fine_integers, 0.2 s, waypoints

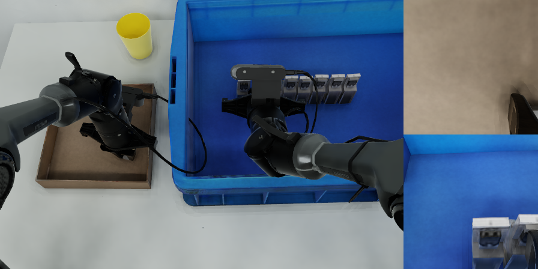R 394 -65 85, 84 -3 -54, -3 -100 0, 0. L 290 203 16, -3 2 -100, -21 -98 -1, 15. Camera -19 -1 715, 45 7 -89, 3 -100 -6
39355,-6460,8452,27427,-400,14915,0,28998,20302,1630,-31081,3272,454,1525

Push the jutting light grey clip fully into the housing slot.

38850,-6378,8611,27445,-422,14882,0,28999,20272,2554,-31162,3177,439,1166
